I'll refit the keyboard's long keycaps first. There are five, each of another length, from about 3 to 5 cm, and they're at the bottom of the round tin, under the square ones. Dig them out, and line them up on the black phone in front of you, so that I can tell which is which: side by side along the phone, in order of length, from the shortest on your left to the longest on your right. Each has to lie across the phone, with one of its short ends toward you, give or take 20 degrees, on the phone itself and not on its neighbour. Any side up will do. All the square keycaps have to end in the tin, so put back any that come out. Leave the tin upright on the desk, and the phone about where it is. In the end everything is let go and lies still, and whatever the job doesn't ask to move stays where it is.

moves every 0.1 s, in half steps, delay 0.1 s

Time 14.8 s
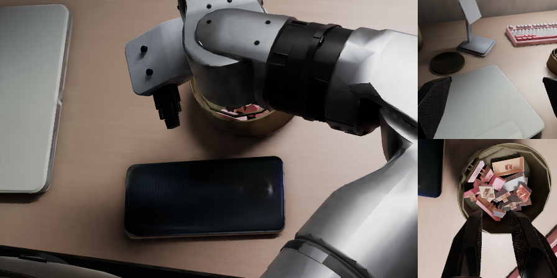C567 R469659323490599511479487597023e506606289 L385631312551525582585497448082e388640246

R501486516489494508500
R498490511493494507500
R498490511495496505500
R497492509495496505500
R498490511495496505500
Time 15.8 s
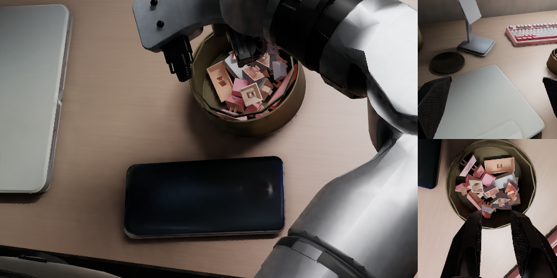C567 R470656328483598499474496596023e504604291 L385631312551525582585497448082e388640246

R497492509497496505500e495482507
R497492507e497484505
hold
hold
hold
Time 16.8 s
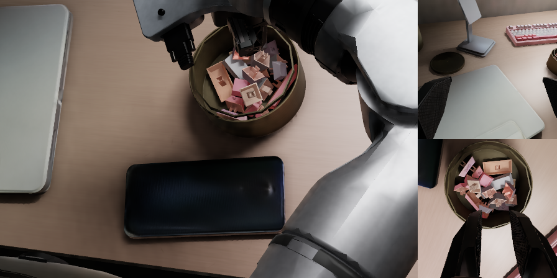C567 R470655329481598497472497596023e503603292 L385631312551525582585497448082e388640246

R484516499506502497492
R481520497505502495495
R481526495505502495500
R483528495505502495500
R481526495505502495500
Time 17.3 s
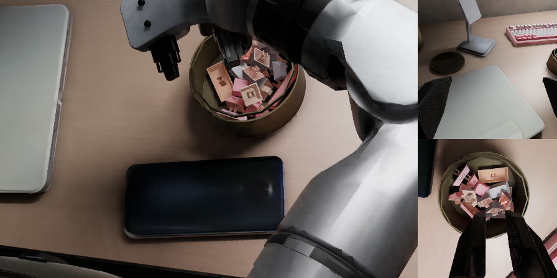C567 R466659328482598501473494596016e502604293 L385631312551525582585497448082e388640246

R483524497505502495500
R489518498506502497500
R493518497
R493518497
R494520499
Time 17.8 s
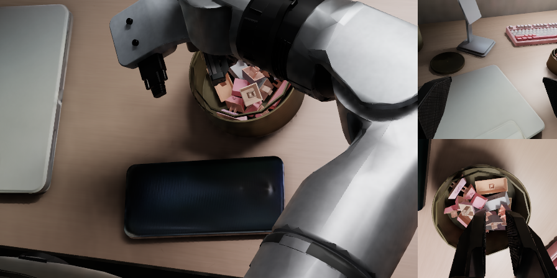C567 R463663328484599505474491596016e500607293 L385631312551525582585497448082e388640246

R494520499502502498500
R496520499
R496518499
R496516499
R498514498
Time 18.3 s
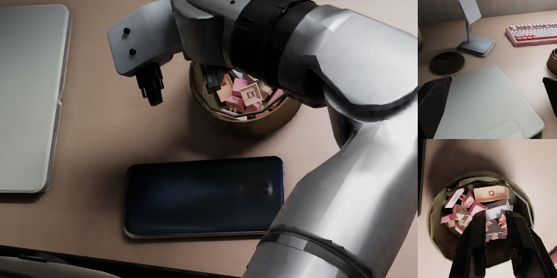C567 R462666328484599505475491596016e498608294 L385631312551525582585497448082e388640246

R500514498
R500514498
R498514498
R498514498
R498516498
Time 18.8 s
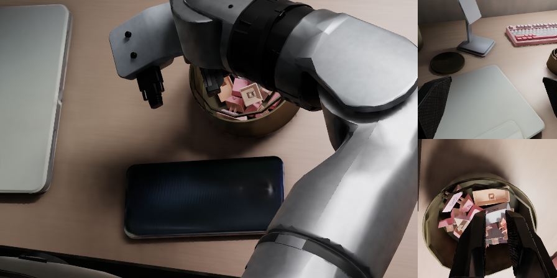C567 R461668328484599506475491596016e498610294 L385631312551525582585497448082e388640246

R498516498
R498514498
R498514498
R498514498
R498514498
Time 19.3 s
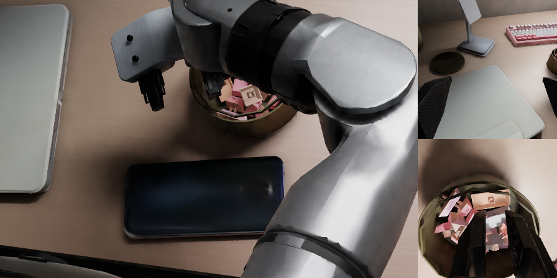C567 R461670328484599506475491596016e497611294 L385631312551525582585497448082e388640246

R500510498
R499506496
R499504496
R499504496
R499504496
R500504498
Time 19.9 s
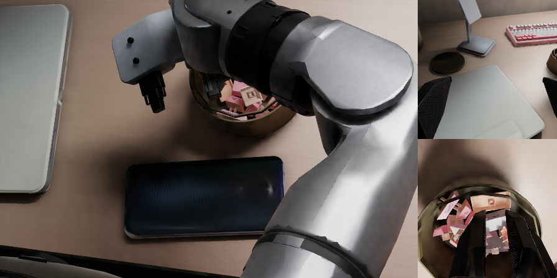C567 R461671329484599506475491596016e496611294 L385631312551525582585497448082e388640246

hold
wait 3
R500504498
R500508498500498502500
R500514500
R498518502
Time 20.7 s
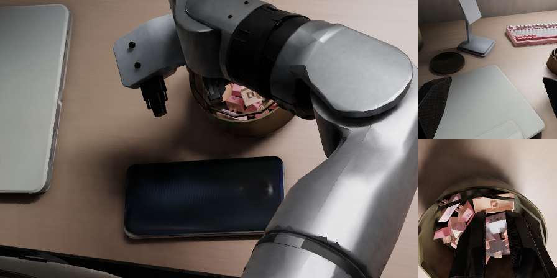C567 R461672328484599505474491596016e496612293 L385631312551525582585497448082e388640246

R498518502
R496514503
R498508502
hold
hold
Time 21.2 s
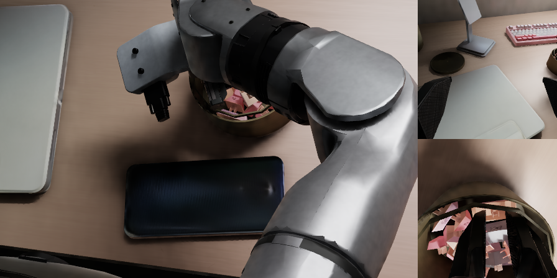C567 R460675328484599505474490596016e495614293 L385631312551525582585497448082e388640246

hold
R500500500500500500485
R500500500500500500485
hold
hold
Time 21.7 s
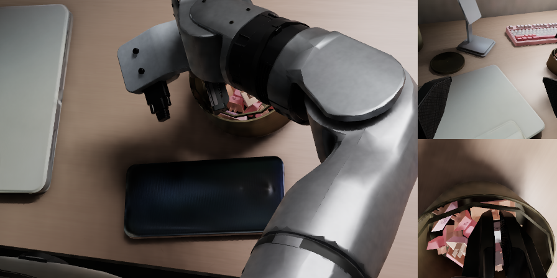C567 R460675328484599506474490596005e496614293 L385631312551525582585497448082e388640246

hold
R504490499
R506482499
R509472496
R512466500
R510464498
R508464501498508498496
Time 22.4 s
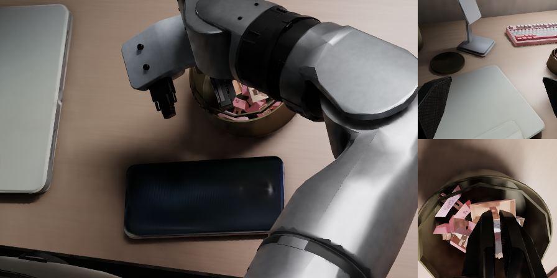C567 R463672328485599506474490596005e498612293 L385631312551525582585497448082e388640246

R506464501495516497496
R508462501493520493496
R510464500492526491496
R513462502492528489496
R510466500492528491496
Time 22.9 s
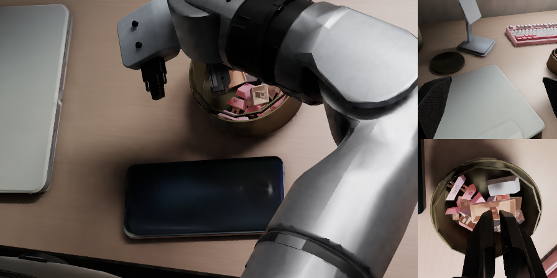C567 R466664328492600503487496599005e498607294 L385631312551525582585497448082e388640246

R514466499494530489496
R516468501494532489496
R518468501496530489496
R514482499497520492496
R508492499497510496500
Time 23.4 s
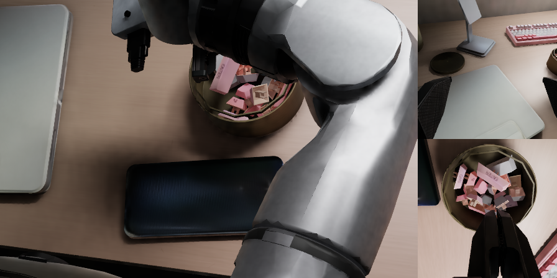C567 R469658328500600500506500600000e495603296 L385631312551525582585497448082e388640246

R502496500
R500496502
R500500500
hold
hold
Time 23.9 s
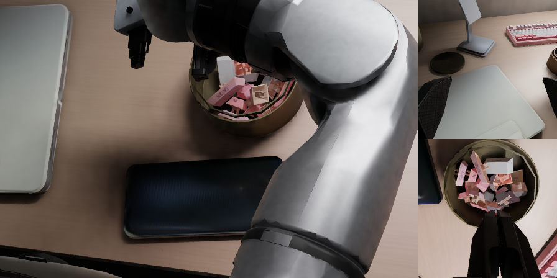C567 R469658327500600499507501600000e495603296 L385631312551525582585497448082e388640246

hold
R495506495502484498528
R488512492503468495528
R486516490505458493519
R488516492507458493500
R491512496505470495500
R491512496503472495500
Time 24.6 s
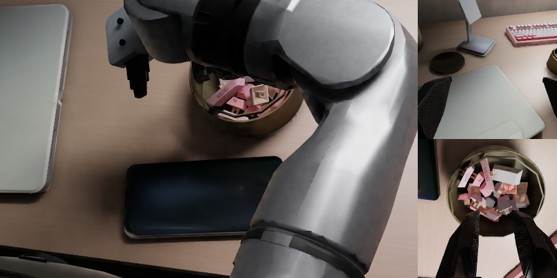C567 R466661325503600503482498598027e495603296 L385631312551525582585497448082e388640246

R493512495503474493500
R491512494503472493500
R491512496505474495500
R491510497505474495500
R493510497503476495500
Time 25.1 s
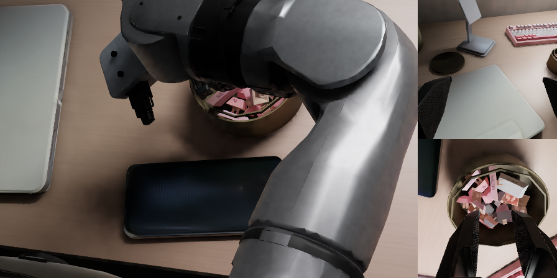C567 R464663324507600506465497594027e494603296 L385631312551525582585497448082e388640246

R496510499501478496500
R496506501502486498500
R498506502502492498500
R498508502
R500510502
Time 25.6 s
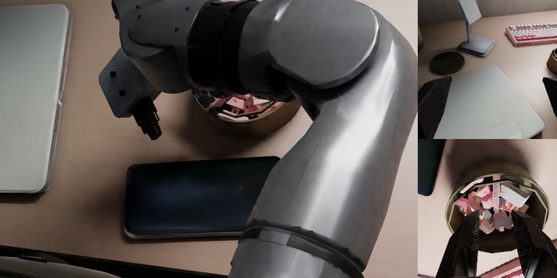C567 R464665324508599507456498590027e494604296 L385631312551525582585497448082e388640246

R500512502
R502512502
R500512502
R502510502
R500510502
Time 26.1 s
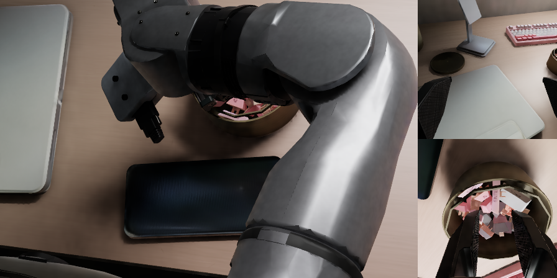C567 R463667324508599507456497590027e493605296 L385631312551525582585497448082e388640246

R500512502
R502512502
R502508502
hold
hold
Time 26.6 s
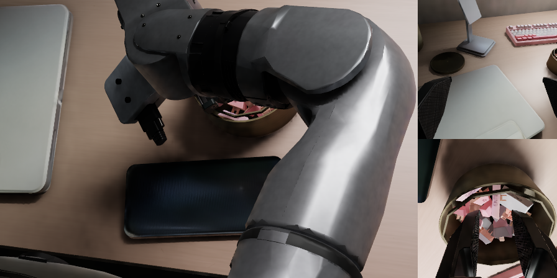C567 R463669324508599507456497590027e493606296 L385631312551525582585497448082e388640246

hold
hold
R502504502
R505508503498502500500
R505514503
R502516502
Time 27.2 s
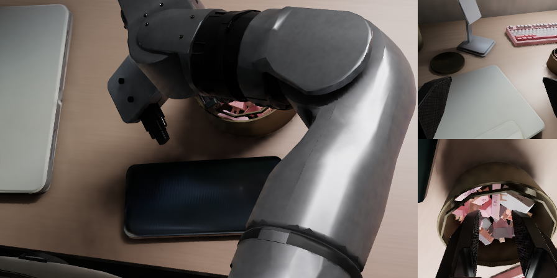C567 R464670324508599507456498590027e493607296 L385631312551525582585497448082e388640246

R502516502
R502514502
R502508502
hold
hold
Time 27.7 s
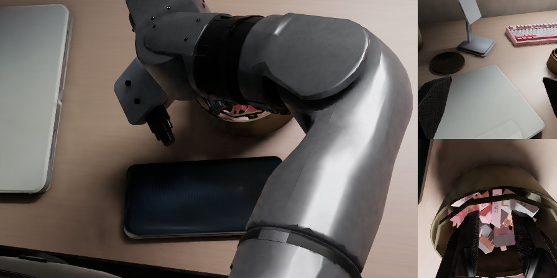C567 R464672325508599506456498590027e492609296 L385631312551525582585497448082e388640246

hold
R500500500500500500473
R500500500500500500473
R500500500500500500487
R500500500500500500495
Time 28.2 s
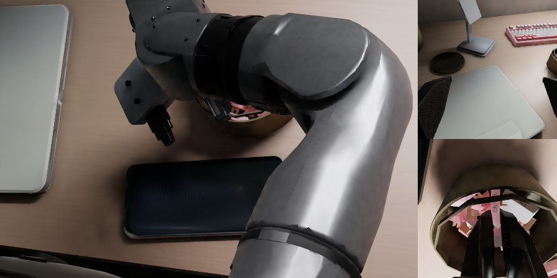C567 R464672325508599506456498590006e492608296 L385631312551525582585497448082e388640246

R500500500500500500495
R500500500500500500495
R505494503
R507486505
R509476506
R505466507
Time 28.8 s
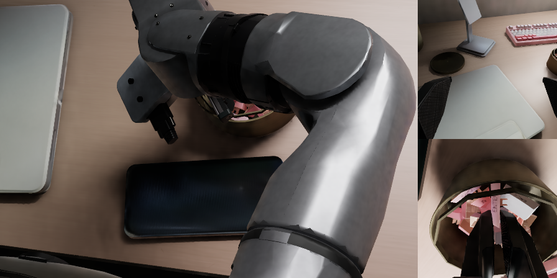C567 R466672325509599506456498590006e493608296 L385631312551525582585497448082e388640246

R501470506
R498468502496490503495
R498466502495482505495
R498468502495480505495
R496470503493476507495
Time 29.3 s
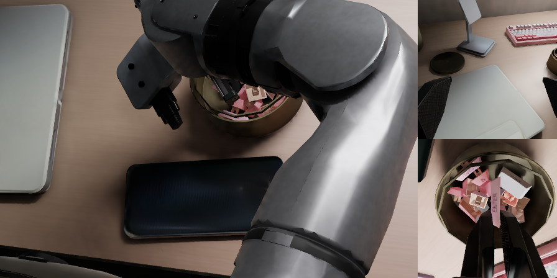C567 R467665326508600505450499586006e495603296 L385631312551525582585497448082e388640246

R497466505491470508495
R497470505493474507495
R499470508493474507495
R502468510493472507495
R504470511495476507495
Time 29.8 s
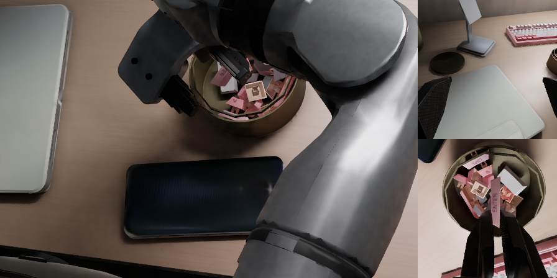C567 R468660327503600501433502574006e497600295 L385631312551525582585497448082e388640246

R501482506497486505495
R498490502499494504495
R497490505
R494490503
R496492503
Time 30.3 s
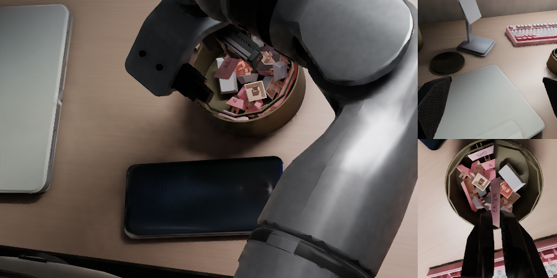C567 R468658328502600499428502569006e498599295 L385631312551525582585497448082e388640246

R494492503
R496494503
R498496502
hold
hold
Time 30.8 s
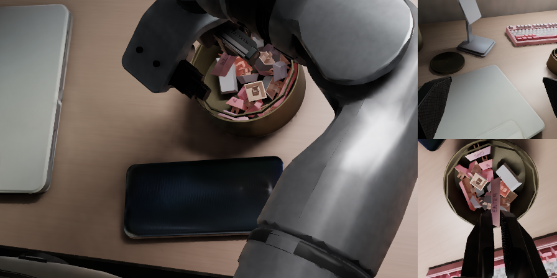C567 R468657328501600500428501569006e498599295 L385631312551525582585497448082e388640246

hold
R498500488496492501495
R496500476494484501495
R494500467490478502495
R493500475494484501495
R493502475492484499495
R495502470492482499495
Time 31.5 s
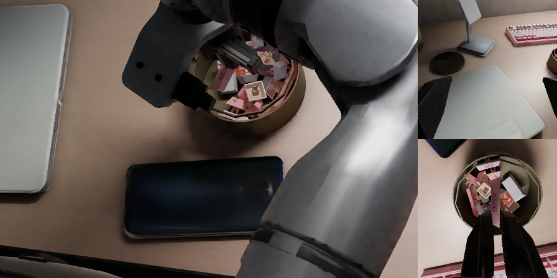C567 R467657324501600495421503561006e499598295 L385631312551525582585497448082e388640246

R494502465490478500495e502484500
R494502467490480502495e500482500
R496504466490480502495
R497506462488480502495
R495504460488478502495
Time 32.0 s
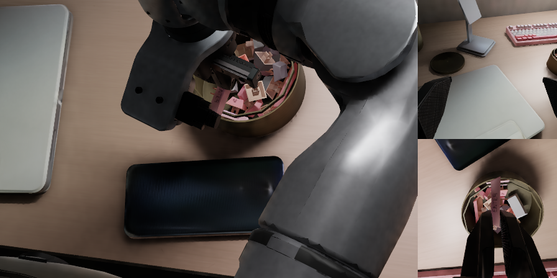C567 R465657317501599489413506549006e499596295 L385631312551525582585497448082e388640246

R496502466490480502495
R496502466490480502495
R496502464490480502495
R495502460488478502495e498488500
R498504466490482502495e498486500
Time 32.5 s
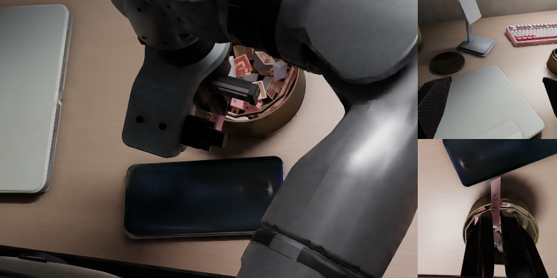C567 R464656311501599484406507534006e500595294 L385631312551525582585497448082e388640246

R498510466489480504495
R497518464487480504495
R495520462487478504495
R496520468491482504495
R500524478491482504495
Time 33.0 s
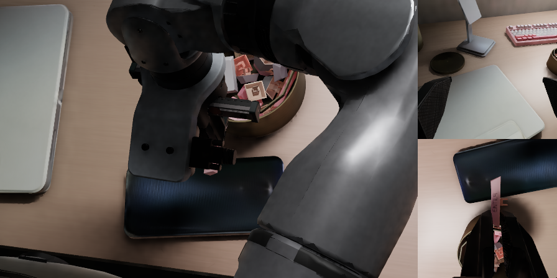C567 R463658305501597478403506522006e499595295 L385631312551525582585497448082e388640246

R501530482491480504495
R503532485491480504495
R504530487492482503495
R504524489492488501495
R502524489494492501495
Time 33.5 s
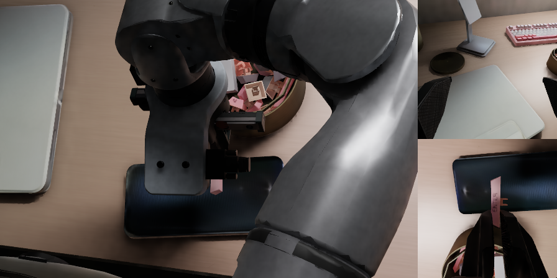C567 R462663302501596472400503507006e498599295 L385631312551525582585497448082e388640246

R504524491494494501495
R504524491496494501495
R504522491496494501495
R503520491496494499495
R503520491496494499495
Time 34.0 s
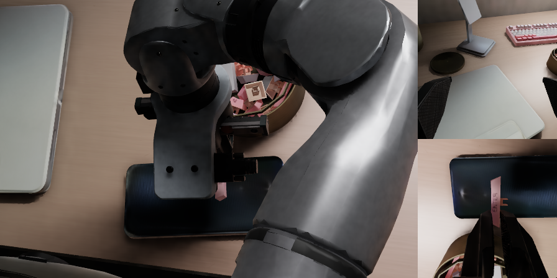C567 R462666302501596471400502504006e496602296 L385631312551525582585497448082e388640246

R504518491496496499495
R506518491
R504516491
R503518491
R503518491
